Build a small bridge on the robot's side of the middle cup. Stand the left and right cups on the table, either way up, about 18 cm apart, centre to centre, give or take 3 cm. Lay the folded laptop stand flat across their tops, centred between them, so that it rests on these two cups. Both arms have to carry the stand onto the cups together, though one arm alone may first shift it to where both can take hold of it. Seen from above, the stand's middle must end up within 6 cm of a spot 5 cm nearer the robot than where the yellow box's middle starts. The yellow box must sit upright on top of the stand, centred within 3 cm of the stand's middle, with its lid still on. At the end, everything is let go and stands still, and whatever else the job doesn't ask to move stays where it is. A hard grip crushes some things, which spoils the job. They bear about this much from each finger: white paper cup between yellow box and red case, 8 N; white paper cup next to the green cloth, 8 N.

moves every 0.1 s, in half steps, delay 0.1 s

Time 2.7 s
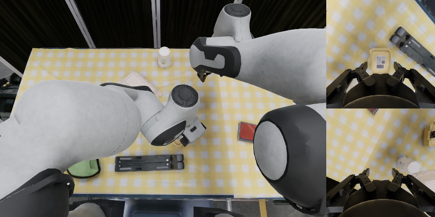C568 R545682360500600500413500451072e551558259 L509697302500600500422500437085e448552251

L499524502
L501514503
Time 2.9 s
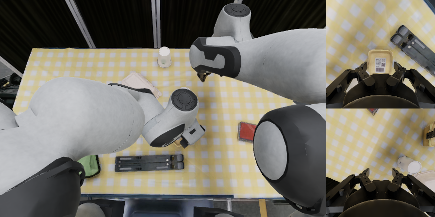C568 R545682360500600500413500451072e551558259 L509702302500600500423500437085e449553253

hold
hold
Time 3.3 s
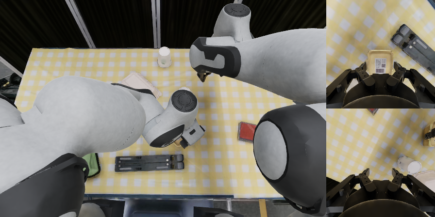C568 R545682360500600500413500451072e551558259 L509702302500600500423500437085e450554254

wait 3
L500500500500498500460
L500498500500498500460
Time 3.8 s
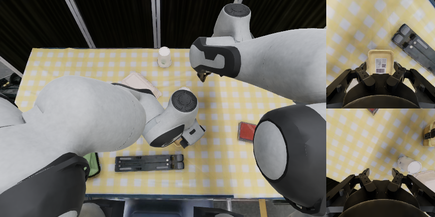C568 R545682360500600500413500451072e551558259 L509702302500600500423500436082e450554254

L500498500500500500460
L500496500500500500460
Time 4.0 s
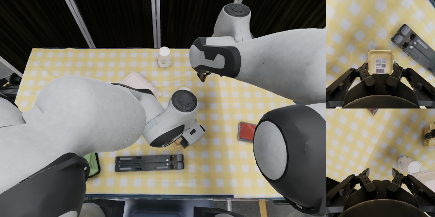C568 R545682360500600500413500451072e551558259 L509702302500600500423500436070e450554254

L496492505500500500460
L492488510500500500460
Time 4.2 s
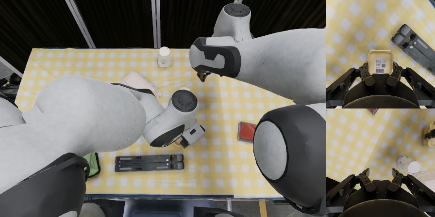C568 R545682360500600500413500451072e551558259 L509702303500600500423500436070e450554254

L478486528498498499460
L469488542498496499490
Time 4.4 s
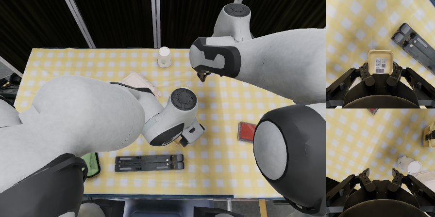C568 R545682360500600500413500451072e551558259 L508701304500600500423500436070e449553254

L456492561500494500490
L454496569500492500490
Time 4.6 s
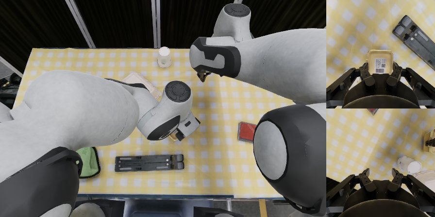C568 R545682360500600500413500451072e551558259 L503699311500600500425500434070e447553255

L454502569497492501490
L457504566498494499490
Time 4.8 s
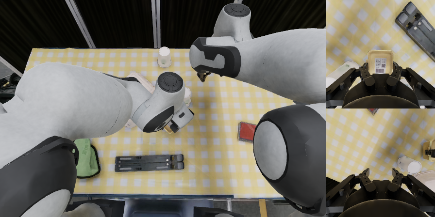C568 R545682360500600500413500451072e551558259 L499699317500600500426500432070e446554257

L472506545
L482508528500498500490
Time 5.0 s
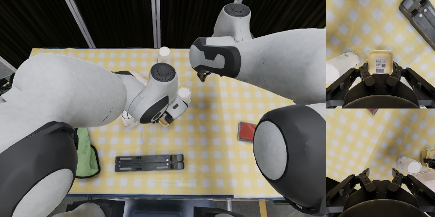C568 R545682360500600500413500451072e551558259 L495700324500600500428500431070e445555260

L495510509
L501508504
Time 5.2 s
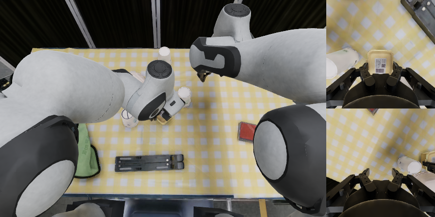C568 R545682360500600500413500451072e551558259 L493701326500600500428500431070e445556261

hold
hold
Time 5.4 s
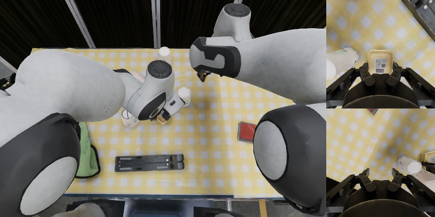C568 R545682360500600500413500451072e551558259 L493702326500600500428500431070e445556262

hold
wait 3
L500498500500498500515
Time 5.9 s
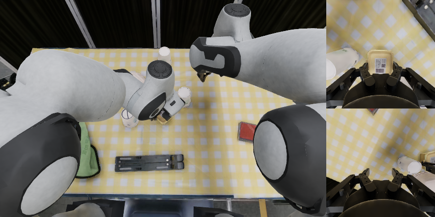C568 R545682360500600500413500451072e551558259 L493702326500600500428500430070e445557262

L500498500500498500515
L494476500500500500515
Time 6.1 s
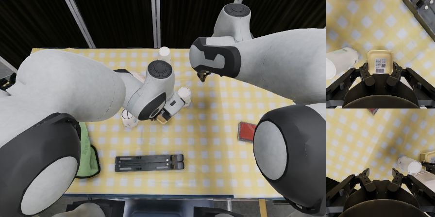C568 R545682360500600500413500451072e551558259 L493702326500600500429500430075e445556262

L487454500500498500510
R482500496500502500500 L471416499
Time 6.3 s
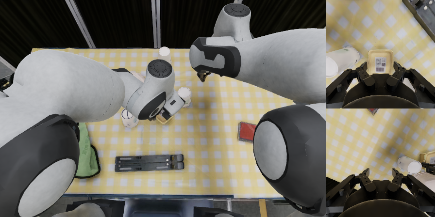C568 R545682360500600500413500451072e551558259 L492697327500600501429500430085e443554258

R464500494 L461398495498496499500
R424500487500508500500 L436410495498490499487
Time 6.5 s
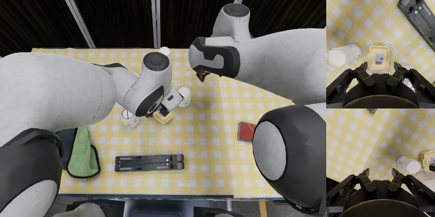C568 R542682360500600500412499452072e551558259 L489690327500600501430500429085e441551253

R401498481501512498500 L417436495498488499487
R389498479501512498500 L389482496498486499490
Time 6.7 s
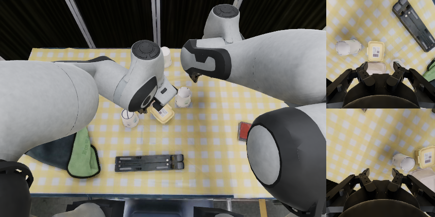C568 R530682358499600499410499456072e547558259 L480679327499600500434500425073e436546244

R393496481501510498500 L375504500499484497500
R430498489500508500500 L382518500501484498500
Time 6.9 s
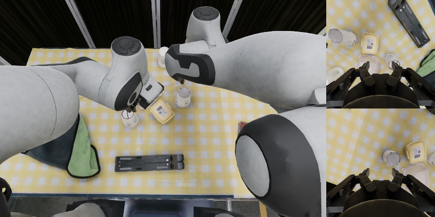C568 R518682356500600499408500460072e544557258 L466679327500600499439499421072e433545240

R456498493 L394518500501486498500
R487500500 L429514497500490500500
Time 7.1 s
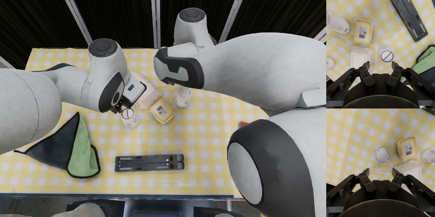C568 R513682355500600499408499461072e542557258 L455681327500600500443500418072e431545240

L454508499500494500500
L485502499
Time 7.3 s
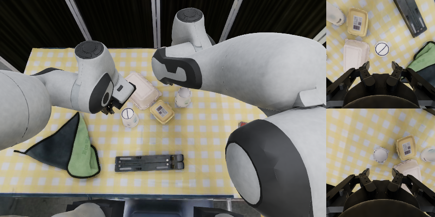C568 R512682355500600499408499461072e542558258 L449682327500600500445500416072e430545240

L496500499
hold
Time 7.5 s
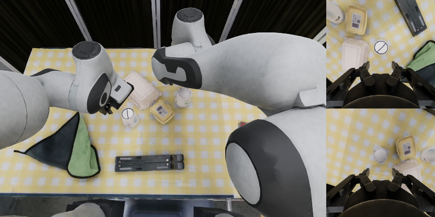C568 R512682355500600499408499461072e542558258 L449682327500600500445500416072e430545240

hold
hold
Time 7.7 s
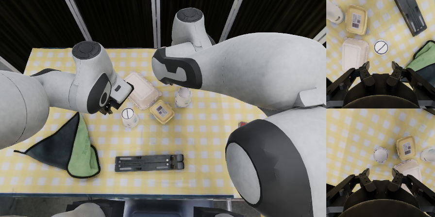C568 R513682355500600499408500461072e542558258 L449682327500600500445500416072e430545240

hold
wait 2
R500512500500502500474 L498512499500500500474
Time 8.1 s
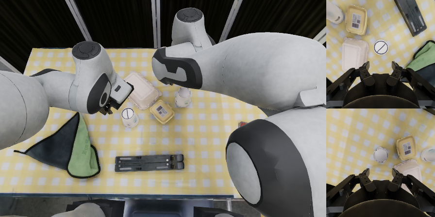C568 R513682355500600499408500461072e542558258 L449682327500600500445500416072e430545239

R497522501500500500474 L498522499500502500474
R497548503502498501477 L499550502500502500477
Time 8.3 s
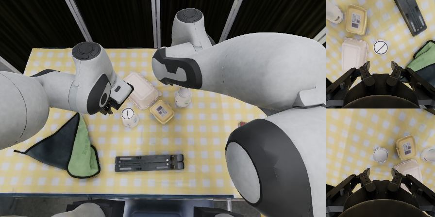C568 R513684355500600499408500462060e542559259 L449684327500600500445500417060e430545241

R497564503502498501486 L499568504500502500486
R499572502500500500495 L499574504500500500495
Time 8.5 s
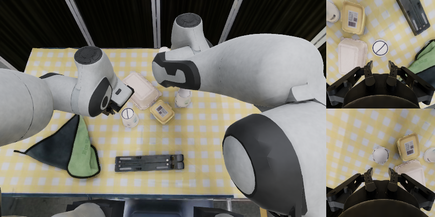C568 R512690355500600499408499461046e541561263 L449691327500600500444500417045e431547246

R501566503 L499568504
R501542504 L499544504
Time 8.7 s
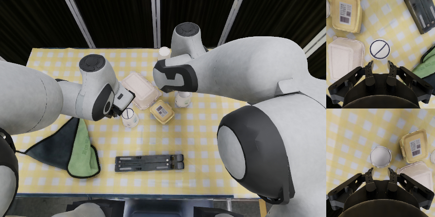C568 R512698355500600499408499461045e541564266 L449698327500600500444500417046e431549253

R499526502 L501528504
R499508502 L501510504
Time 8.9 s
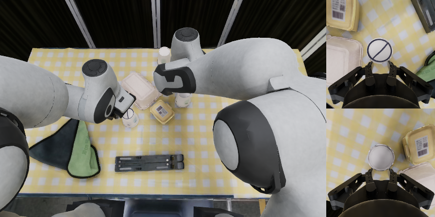C568 R512701355500600499408499461045e540566267 L448701327500600500444500417046e431550255

L501502504
hold
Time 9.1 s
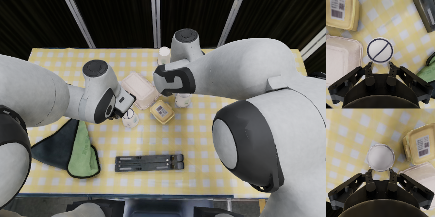C568 R512701355500600499408499461045e540566268 L449701327500600500444500417046e431551256

hold
hold
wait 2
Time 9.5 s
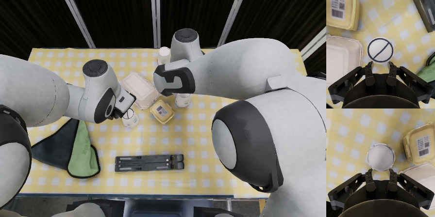C568 R512701355500600499408500461045e540566268 L449701327500600500444500417046e431551256

hold
hold
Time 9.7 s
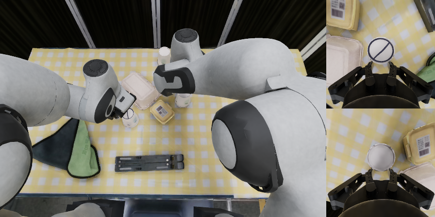C568 R512701355500600499408500461045e540566268 L449701327500600500444500417046e432551256

R502500494 L503502497
R503500491 L508502494
R510498472 L518500483
R513496456 L524500474500496500500
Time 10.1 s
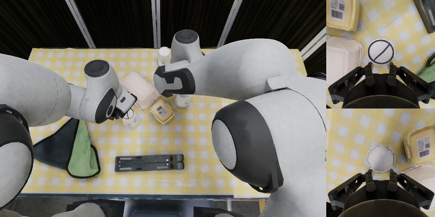C568 R513702353500600499408500461045e540565267 L450702326500600499444499417046e432551256

R518496434502498501500 L532498462502492501500
R520498422 L534496457502490501500
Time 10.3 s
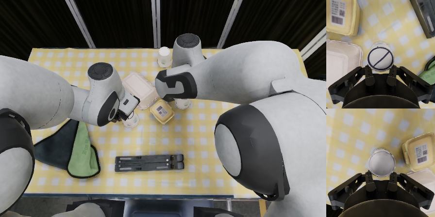C568 R514701347500600500408500461045e541562263 L453702323500600499447499415046e433550254

R523498413500496500500 L537496453500488500500
R521496412 L536498455501486498500
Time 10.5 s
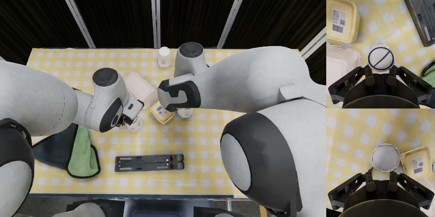C568 R517701338500600499408500460045e541558259 L457702317499600499451499413046e434549252

R520496416500496500500 L539498458501486498500
R523498415 L543498455501486498500
